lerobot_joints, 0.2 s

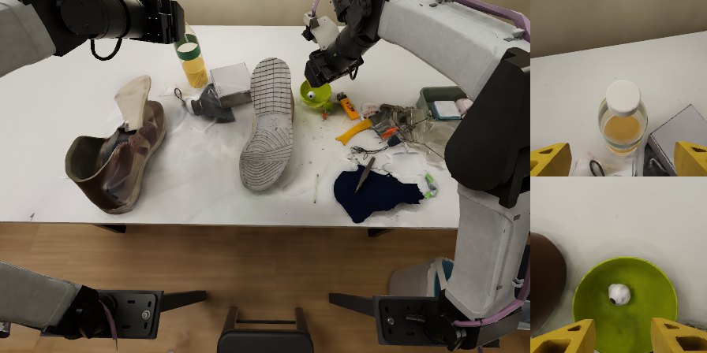R joints 19 133 117 -51 -6 -12, 508 -114 83, 33 23 -92, 54 -84 -1, 31. L joints -11 102 85 -19 -1 -1, 509 209 221, 79 -15 -59, -18 -98 1, 58. Camera 57 2 542, 39 1 -92, 2 -100 -1
{"right_j1.pos": 19.1, "right_j2.pos": 133.3, "right_j3.pos": 117.3, "right_j4.pos": -51.3, "right_j5.pos": -6.1, "right_j6.pos": -12.2, "right_grip.pos": 32, "left_j1.pos": -11.4, "left_j2.pos": 102.0, "left_j3.pos": 84.8, "left_j4.pos": -19.1, "left_j5.pos": -0.8, "left_j6.pos": -0.9, "left_grip.pos": 62}

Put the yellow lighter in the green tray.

{"right_j1.pos": 15.6, "right_j2.pos": 135.6, "right_j3.pos": 126.9, "right_j4.pos": -66.3, "right_j5.pos": -4.1, "right_j6.pos": -12.3, "right_grip.pos": 41, "left_j1.pos": -11.4, "left_j2.pos": 102.0, "left_j3.pos": 84.8, "left_j4.pos": -19.1, "left_j5.pos": -0.8, "left_j6.pos": -0.9, "left_grip.pos": 62}
